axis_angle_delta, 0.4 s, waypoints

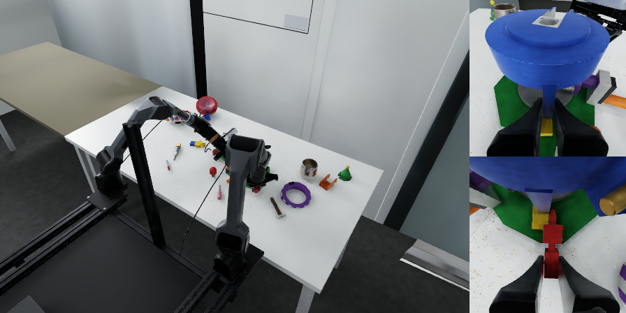R 337 -169 30, 20 15 -97, 65 -76 2, 15. L 421 -18 48, 4 -87 -49, -100 -5 2, 12. Camera -458 -636 948, 63 45 -63, 59 -81 1

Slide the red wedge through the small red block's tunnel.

right position: -0.9 -0.7 0.0; rotation: -0.08 0.92 -0.39 1.6; gripper: 0.0
left position: 0.0 0.0 -0.1; rotation: 0.62 -0.63 -0.47 0.9; gripper: 0.0
